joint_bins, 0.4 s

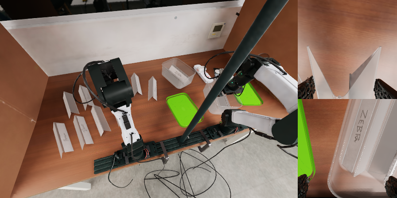R joints -14 48 46 -73 -4 -10, 152 -275 146, 25 1 -97, -5 -100 -2, 82. L joints 11 105 73 -63 -1 1, 302 310 73, -8 -1 -100, 17 -98 0, 61. Camera -168 234 667, 59 -16 -79, -26 -96 0

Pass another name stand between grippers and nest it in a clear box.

199 127 121 146 134 158 234 110 125 136 117 129 82 163
